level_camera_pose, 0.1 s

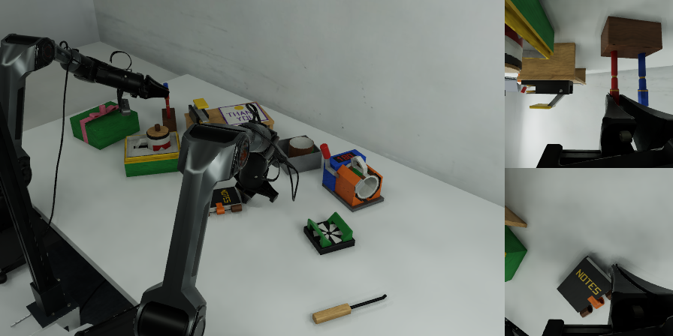R -17 721 983, -15 94 32, 79 30 -53, 0. L -263 610 1358, 87 42 26, -28 0 96, 14. Camera 738, 0 54 84, 100 1 0
R496680496485594532579530447000 L434652590587542526472500596014

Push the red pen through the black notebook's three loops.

L434649589587542526472500596000
